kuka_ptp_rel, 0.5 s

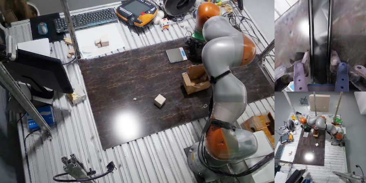R joints -15 64 -6 -51 3 58 18, 730 -253 16, 12 -9 -99, -59 -81 0, 39. Camera -88 536 1349, 40 -20 -89, -32 -94 7

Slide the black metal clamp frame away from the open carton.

PTP_REL {A1 0.03, A2 0.87, A3 0.00, A4 1.71, A5 0.00, A6 0.86, A7 0.16}
GRIP(0.7)
